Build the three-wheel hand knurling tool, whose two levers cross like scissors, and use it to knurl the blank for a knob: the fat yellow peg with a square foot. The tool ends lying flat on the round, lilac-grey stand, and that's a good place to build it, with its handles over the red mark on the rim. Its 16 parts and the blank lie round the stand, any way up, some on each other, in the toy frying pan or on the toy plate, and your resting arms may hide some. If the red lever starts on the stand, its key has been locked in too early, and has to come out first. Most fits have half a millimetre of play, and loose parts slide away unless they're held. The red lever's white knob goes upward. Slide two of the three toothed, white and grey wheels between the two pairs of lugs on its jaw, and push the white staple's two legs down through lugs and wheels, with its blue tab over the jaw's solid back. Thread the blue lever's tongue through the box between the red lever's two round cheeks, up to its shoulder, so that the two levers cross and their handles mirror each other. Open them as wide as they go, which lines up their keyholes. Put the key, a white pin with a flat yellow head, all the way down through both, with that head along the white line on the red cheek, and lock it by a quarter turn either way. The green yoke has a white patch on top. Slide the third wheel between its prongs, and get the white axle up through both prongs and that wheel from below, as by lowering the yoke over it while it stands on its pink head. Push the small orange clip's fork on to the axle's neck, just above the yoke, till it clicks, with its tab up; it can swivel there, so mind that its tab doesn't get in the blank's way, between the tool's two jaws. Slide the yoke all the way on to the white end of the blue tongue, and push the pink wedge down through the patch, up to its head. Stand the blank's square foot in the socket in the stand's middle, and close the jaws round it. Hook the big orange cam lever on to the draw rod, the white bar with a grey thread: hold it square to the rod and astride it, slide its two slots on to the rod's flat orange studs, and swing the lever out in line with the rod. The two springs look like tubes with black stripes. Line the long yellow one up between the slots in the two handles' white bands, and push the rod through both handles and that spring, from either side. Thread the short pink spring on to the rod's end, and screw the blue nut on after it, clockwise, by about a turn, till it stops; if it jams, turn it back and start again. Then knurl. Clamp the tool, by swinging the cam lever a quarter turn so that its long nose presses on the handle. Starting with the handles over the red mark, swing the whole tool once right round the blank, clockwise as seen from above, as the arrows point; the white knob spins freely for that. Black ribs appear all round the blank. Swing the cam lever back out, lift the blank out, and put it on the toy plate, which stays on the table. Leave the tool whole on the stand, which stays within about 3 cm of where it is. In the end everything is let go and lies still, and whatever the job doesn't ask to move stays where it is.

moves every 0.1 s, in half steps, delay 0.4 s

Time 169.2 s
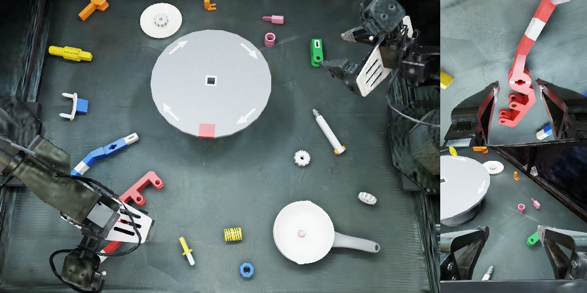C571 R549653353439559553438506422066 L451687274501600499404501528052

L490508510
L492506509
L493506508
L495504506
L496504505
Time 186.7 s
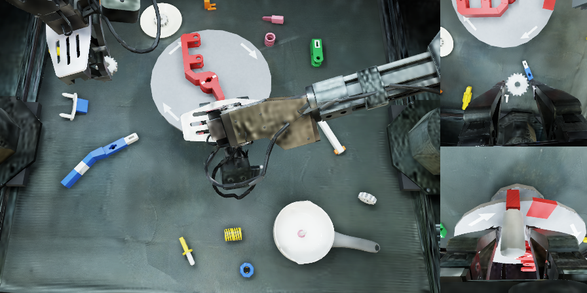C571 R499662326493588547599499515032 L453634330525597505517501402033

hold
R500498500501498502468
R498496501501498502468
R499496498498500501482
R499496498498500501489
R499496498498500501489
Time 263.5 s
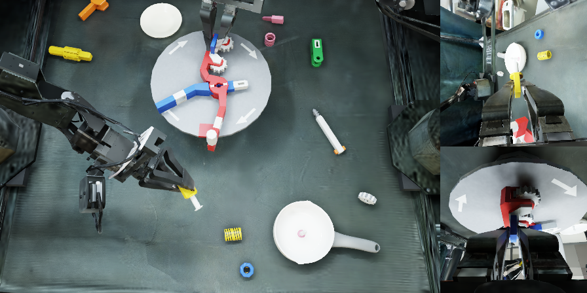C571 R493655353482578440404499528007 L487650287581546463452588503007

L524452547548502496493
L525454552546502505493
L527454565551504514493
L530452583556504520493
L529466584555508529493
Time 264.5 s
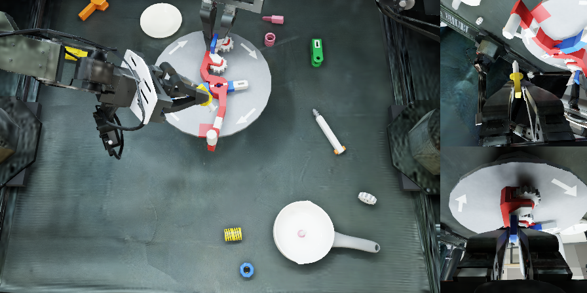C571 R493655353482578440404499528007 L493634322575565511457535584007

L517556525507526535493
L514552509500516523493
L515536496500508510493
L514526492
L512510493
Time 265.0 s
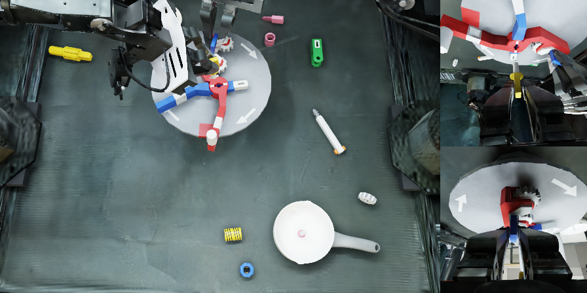C571 R493655353482578440404499528007 L495643337550586512475501597007

L510506493
L507502492
L508502491
L507504492
L507502492
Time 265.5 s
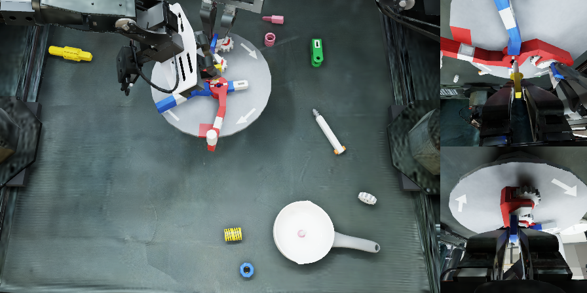C571 R493655353482578440404499528007 L496649337547588510478500597007

L507498492
L505496494
L506496495
L503496498
L504494499
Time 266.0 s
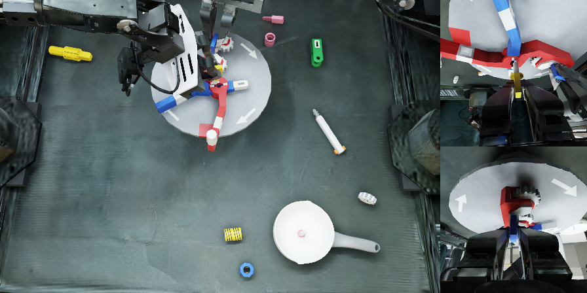C571 R493655353482578440404499528008 L496650337546588510478500598007

L503494500
hold
hold
hold
hold
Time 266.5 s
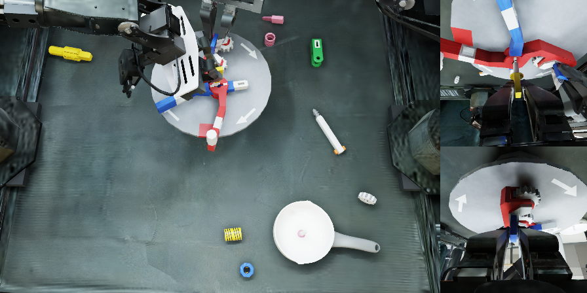C571 R493655353482578440404499528008 L497649337547588510478500598007

L504500502
L506500501500500497493
L504502502
hold
L498504501
L497504500
L497506500
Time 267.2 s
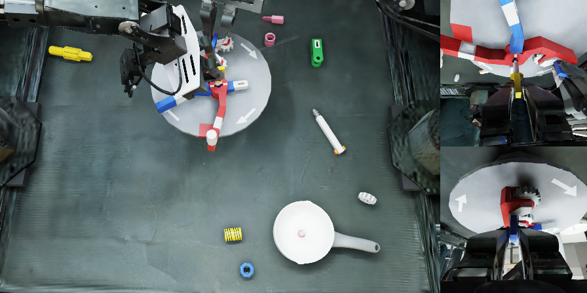C571 R493655353482578440404499528008 L498649337548587510478500598007

L496504501
L497504500
L497506500
L496506501
hold
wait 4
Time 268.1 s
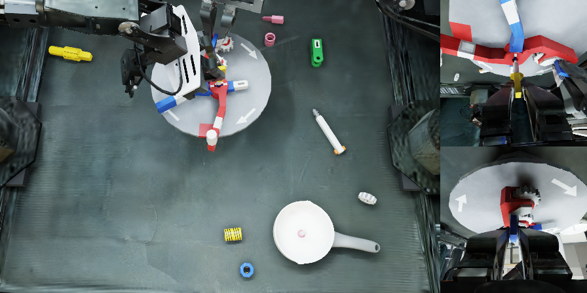C571 R493655353482578440404499528008 L498649337548587510478500598007

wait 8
L502504499
L502506499
L503508500500500503493
L501510502
L503510500
L504508499
L503508500
L503508500
L503506500
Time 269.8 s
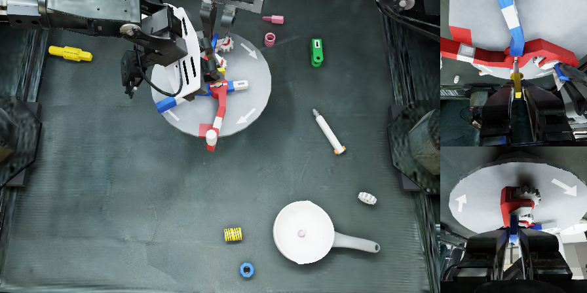C571 R493655353482578440404499528008 L498650337547588510478500598007

L501506502
L501506502
L501508502
L501508502
L502506499
hold
L500504500
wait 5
L500504500
hold
hold
hold
hold
L500504500500506503493
L500504500501512502493
L500506500498508501493
L501504502
L501506502
L500506500
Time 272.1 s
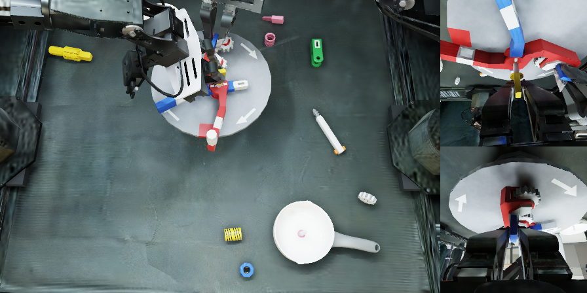C571 R493655353482578440404499528008 L498652336546588509481499598007

hold
hold
L500494503
L500492500
L500494500
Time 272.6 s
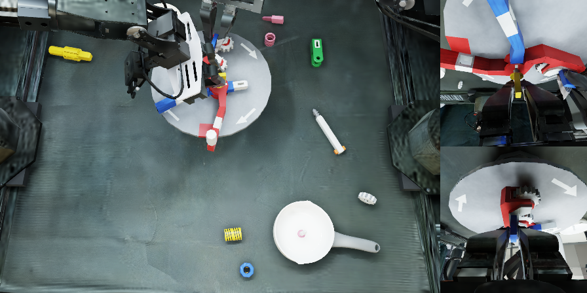C571 R493655353482578440404499528008 L498655336546589508484500599007

L500492500
L500496500
L501494502
L501494502
L500494500
hold
L500496503
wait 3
L500504500502498499493
L498510501
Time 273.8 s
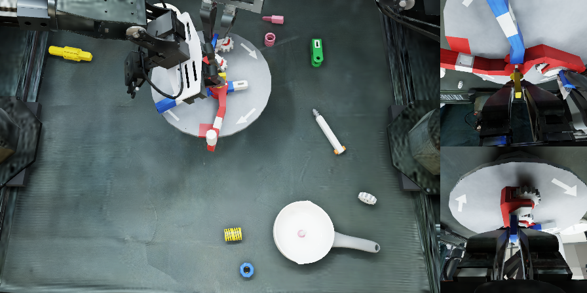C571 R493655353482578440404499528008 L498654336546588507484500599007

L499512498502498496493
L500514500
L500510500
L499508498
L499506498
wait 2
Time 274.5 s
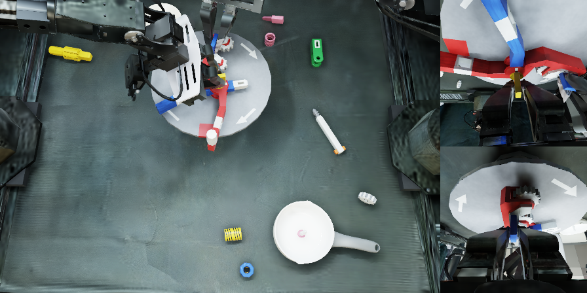C571 R493655353482578441404499528008 L498656337548587509483500599007

hold
L500504500500486500493
L500504500499474498493
L500504503500466500493
L498504501501462502493
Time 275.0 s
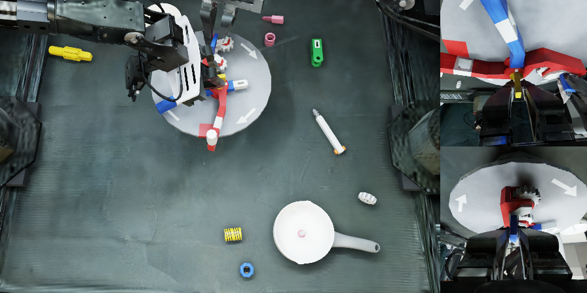C571 R493655353482578441404499528008 L498656337548587509482500598007

L500506503502458503493
L502502503502458503493
L502504503502458503493
L504502502503458500493
L503504500503458500493
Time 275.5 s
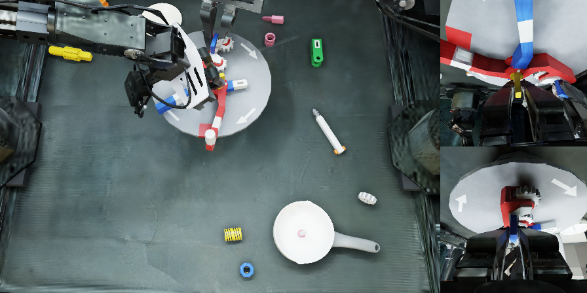C571 R493655353482578441404499528008 L497656337545587521455502589007

L502502503501458502493
L502502503502456503493
L502502503501456502493
L502502503501456502493
L503502500500456503493
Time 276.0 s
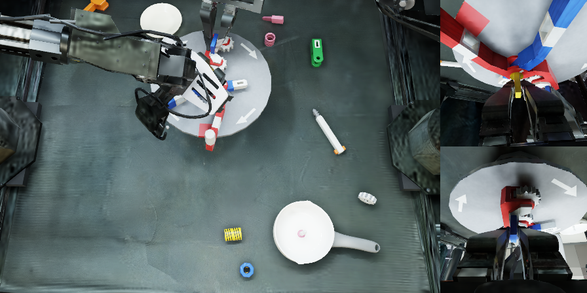C571 R493655353482578441404499528008 L497656337535587535426502568007

L503502500500456503493
L501502502501454502493
L503502500501454502493
L503500500501456502493
L501500502500456500493
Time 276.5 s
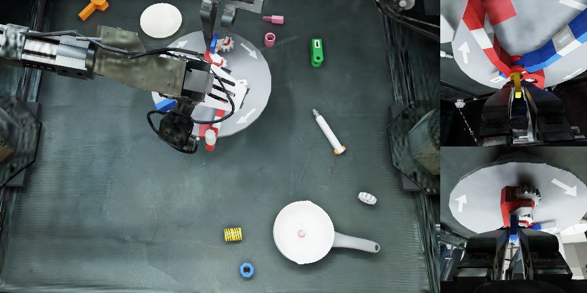C571 R493655353482578441404499528008 L497656337519587545407501537007

L502500499500456500493
L502500499498456501493
L502500499498458501493
L503500500500472500493
L503500500499488498493
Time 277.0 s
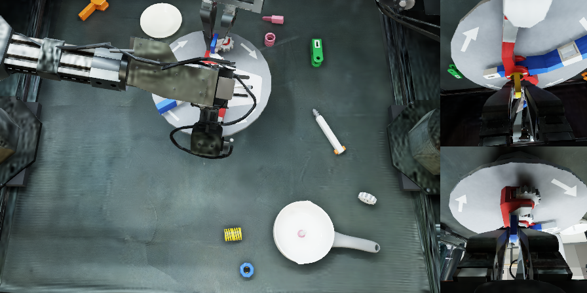C571 R493655353482578441404499528008 L497656337502587549400501502007

hold
L504500499
hold
L504500499
L504500499
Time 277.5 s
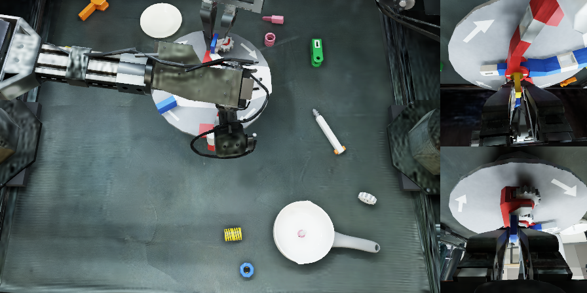C571 R493655353482578441404499528008 L496656337493587549401501484007

hold
hold
hold
L502500499500500500514
L503500500500500500509
L500500500500500500505
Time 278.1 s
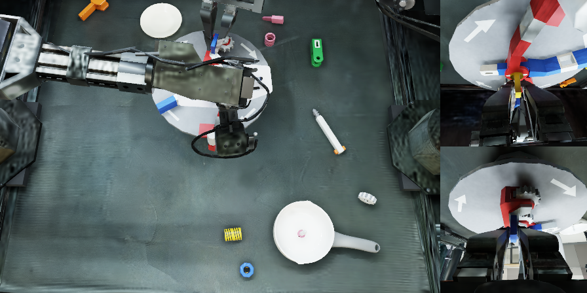C571 R493655353482578440404499528008 L497656337493587549401501484007

L497496502
L497496502
L497498502
L498480494
L501464484
L503454478
L504454472
L504460472
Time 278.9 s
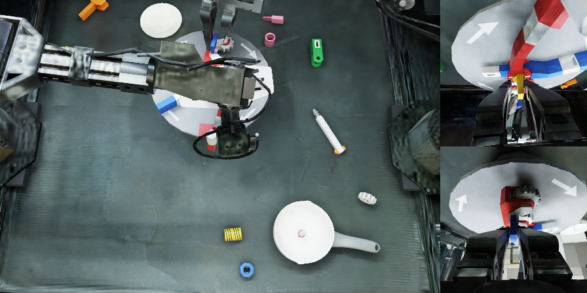C571 R493655353482578441404499528007 L497656337493587548401501483016

L503466475
L486482458493492490500
L468490439487482480500
L445488409477474470500
L429484388473470465500
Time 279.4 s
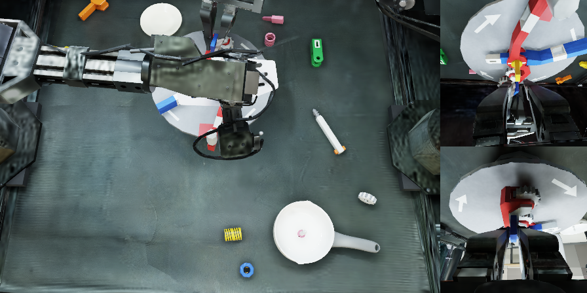C571 R493655353482578441404499528008 L498646333493587548402502482016

R486500488500496500493 L422486378469468466500
R473500478500492500493 L418490374467468467500
R461504469499490498493 L418494376463466471500
R454506460499488498493 L416494378459464473500
R454508460499488498493 L420496382459464479500
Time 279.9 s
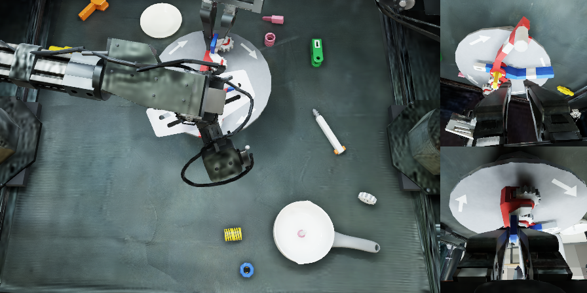C571 R493654353482578441404498528008 L487645314503594534411518458016

R454506460499490498493 L422496386458464482500
R455506461499490498493 L431500399460466488500
R455508461500490500493 L438500409463468491500
R459508463498490501493 L451504429466470496500
R460508465497490500493 L462506444470470497500
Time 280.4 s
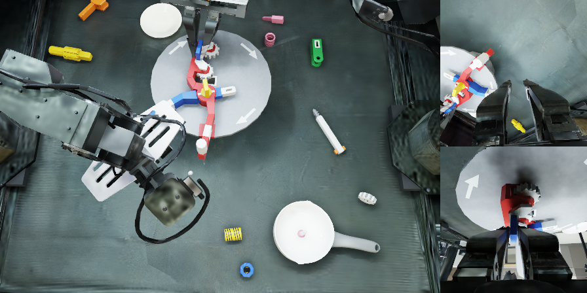C571 R485654347486578440402499521008 L471642288518598508433518428016

R476506475499494498493 L477506467483482501500
R488506484 L489508486494494502500
R494504492 L494510495
R495506494 L495510496
R497506492 L495512496
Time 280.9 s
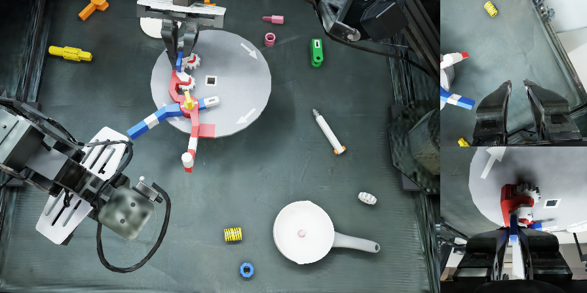C571 R477654341490578438401499515007 L462640274524596490454502411016

R495508494 L495510496
R495504494500498500515 L498508497
R498504494500498500515 L498506497
R499502496500498500511 L500504500
L500504500
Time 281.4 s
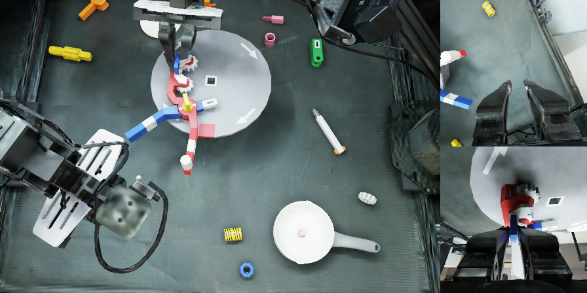C571 R477654341490578439401499515007 L461641273524597490454502411016

R502502506
R502500506
R501498504
R505470506505502506500
R506444505509504511500
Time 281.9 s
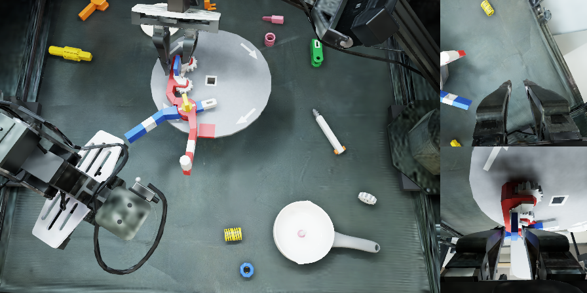C571 R476655339491578438401499514021 L461642273523597489454502411016

R523404510521506517500
R539378515530510523500
R564388524536514520520
R582410528539516518520
R598442536541516514511
R606464540544516512500
R612492545546514508500
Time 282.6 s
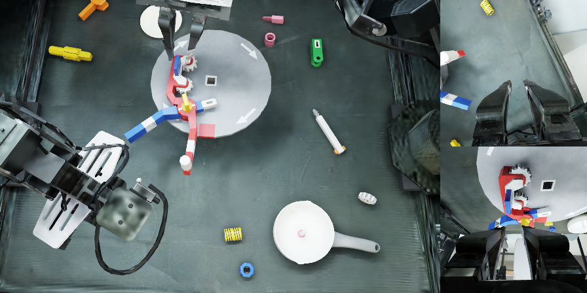C571 R482639341479585451403487518029 L461642273523597490454502411016

R618508548548510506500
R623530549548506504500
R629544553550504502500
R628562556549502498500
R625576558548498494500
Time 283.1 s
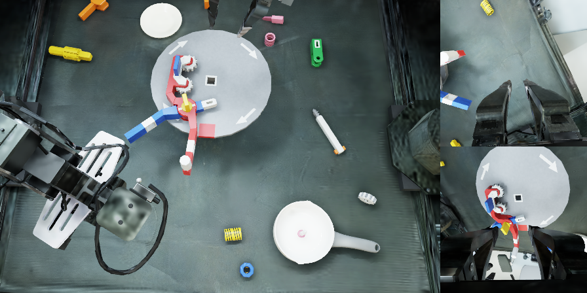C571 R504631348467593484407471521040 L461642273523597490454502411016

R618594556542496486500
R613602555537494482500
R600614552527492477500
R592620551521492471500
R575624546510492467500
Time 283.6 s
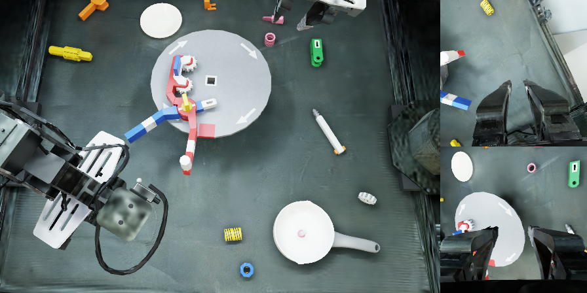C571 R531642359467593518407465510040 L461642273523597490454502411016

R562626541502492466500
R544616534496494468500
R533606527494496472500
R525586519492496476500
R518570514493498480500
